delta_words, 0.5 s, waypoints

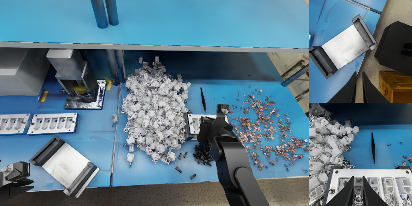R 225 472 216, -1 57 82, 100 1 1, 13. L -273 420 1, 31 94 14, 41 0 -91, 9. Camera 553, 7 86 51, 100 -8 0

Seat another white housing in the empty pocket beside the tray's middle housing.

R right 1 down 6 near 5 tipaway 0 close 13 L tipaway 0 close 1
